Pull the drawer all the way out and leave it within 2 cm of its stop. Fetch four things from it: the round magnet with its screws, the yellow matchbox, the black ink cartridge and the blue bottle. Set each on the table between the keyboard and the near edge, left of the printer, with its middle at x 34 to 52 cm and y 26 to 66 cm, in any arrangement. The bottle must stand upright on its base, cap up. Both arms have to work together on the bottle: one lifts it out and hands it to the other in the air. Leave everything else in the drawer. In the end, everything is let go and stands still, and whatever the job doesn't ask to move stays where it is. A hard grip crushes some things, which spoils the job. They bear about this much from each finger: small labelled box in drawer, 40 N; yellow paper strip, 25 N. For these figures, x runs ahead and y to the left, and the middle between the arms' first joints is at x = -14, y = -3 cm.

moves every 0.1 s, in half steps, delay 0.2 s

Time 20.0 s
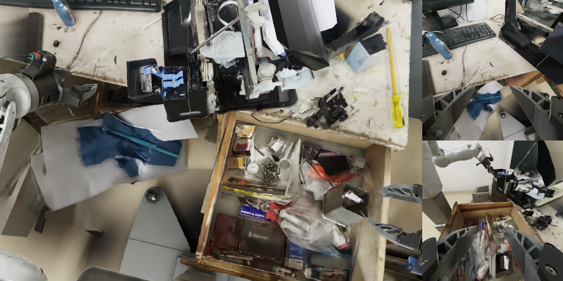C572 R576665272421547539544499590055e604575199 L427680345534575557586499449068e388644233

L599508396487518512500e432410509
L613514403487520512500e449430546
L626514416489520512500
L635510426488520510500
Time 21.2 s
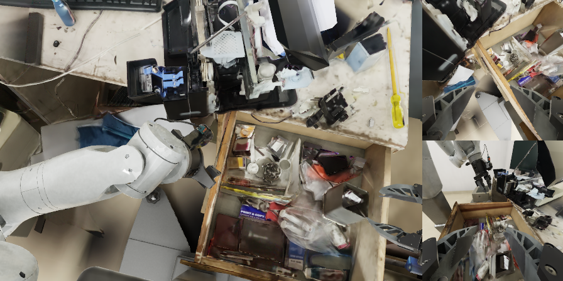C572 R576665272421547539544499590055e604575199 L498686301529592525568498426068e405646271

L615574508492516515500e624496547
L603590518491514513500e614490534
L582602526492512515500
L575608522492512517500
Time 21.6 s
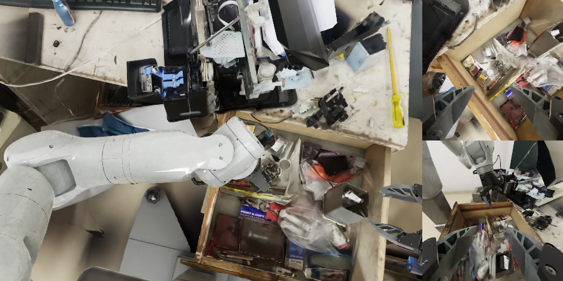C572 R576665272421547539544499590055e604575199 L524698301524596516558499419068e431645286

L555600517494510514500
L538588516496506509500e574474510
L518564518498502507500
L506544515
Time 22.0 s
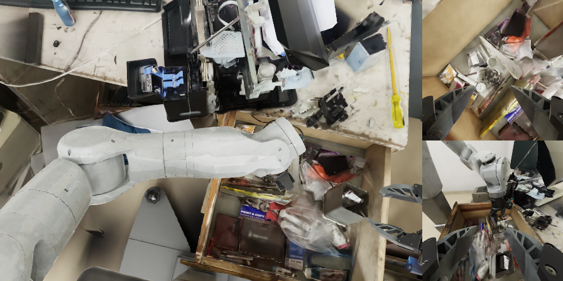C572 R576665272421547539544499590055e604575199 L539718303517598509551499414068e450644287

L503520510
L502506506e505488509
L503498503e501488512
L500496508
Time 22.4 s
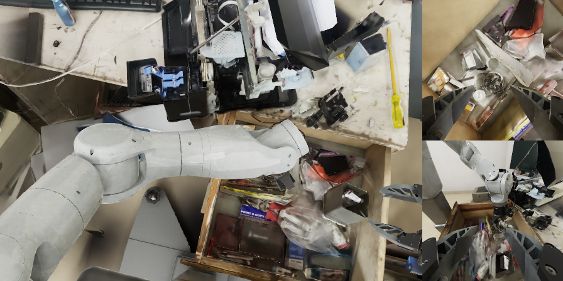C572 R576665272421547539544499590055e604575199 L541726304514599508550500413068e456642288

L501496504
L501496504
L501496504
L503496503
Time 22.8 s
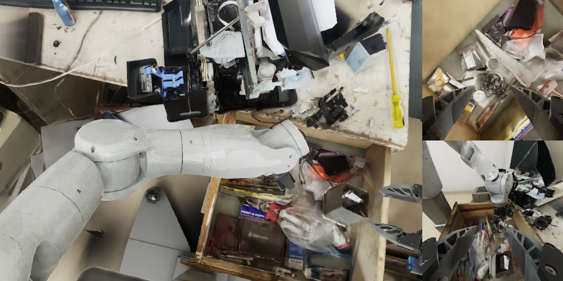C572 R576665272421547539544499590055e604575199 L541727305514599508550500413068e456640289

hold
hold
hold
hold
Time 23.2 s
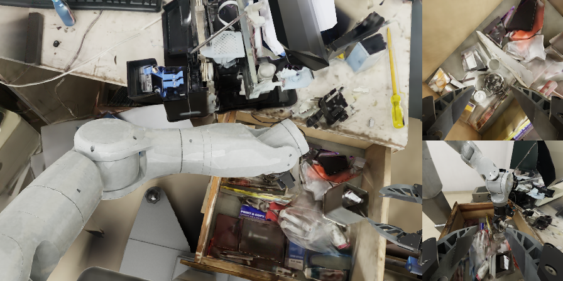C572 R576665272421547539544499590055e604575199 L541726305515599509550500413068e456640289

L500514500
L500526500
L496538501
L496542501e519484507
L496536501e520480511
L495526512505502503500
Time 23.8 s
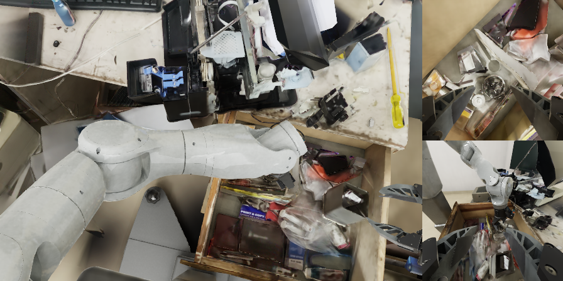C572 R576665272421547539544500590055e604575199 L542731305516598508551498414068e458640288

L497522505
L498520501
L496514499e511490503
L496508499e508488506
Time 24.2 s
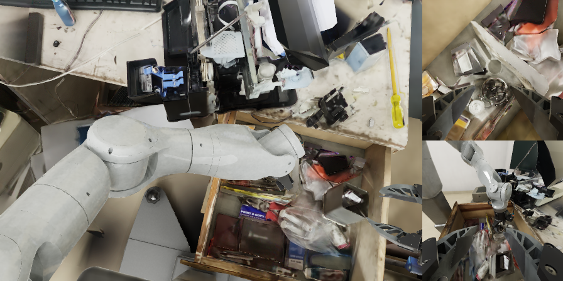C572 R576665272421547539544500590055e604575199 L542735306516598509550500414068e461638289

L495502506
L497502503
hold
hold
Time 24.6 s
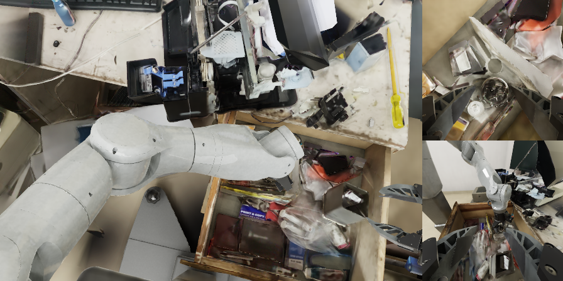C572 R576665272421547539544500590055e604575199 L542737306516598509550500414068e462637290

hold
L500500500500502500492
L500500500500500500492
L498500501501500502484
L500500500500500500484e505492503
L502500499500500500484
